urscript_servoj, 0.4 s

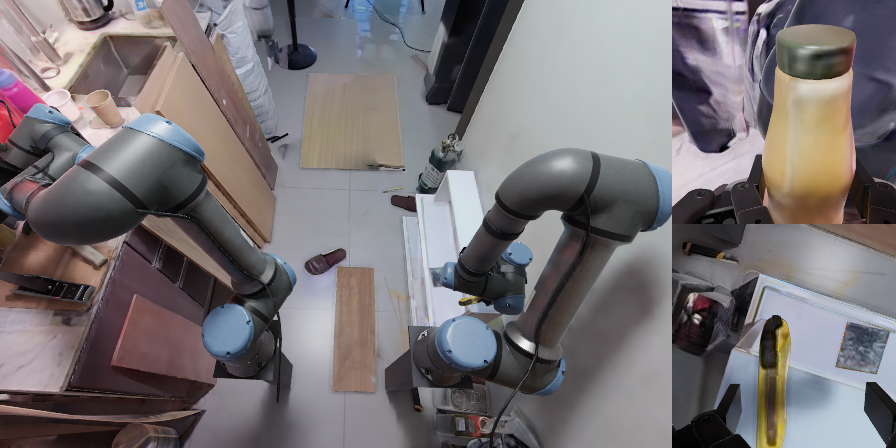R joints -105 -127 -152 9 91 235, 251 -468 -284, 0 2 -100, 94 34 1, 83. L joints -28 -111 -96 -44 156 -70, 197 879 175, -75 54 -38, 59 81 -1, 55. Camera -148 29 839, 50 1 -87, 4 -100 1
servoj([-1.8262, -2.2186, -2.6530, 0.1517, 1.5934, 4.1005]) # right
rq_move(12) # right
servoj([-0.4834, -1.9389, -1.6805, -0.7694, 2.7292, -1.2230]) # left
rq_move(94) # left

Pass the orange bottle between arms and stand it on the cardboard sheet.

servoj([-1.8460, -2.2357, -2.6798, 0.1932, 1.5860, 4.1418]) # right
rq_move(11) # right
rq_move(209) # left
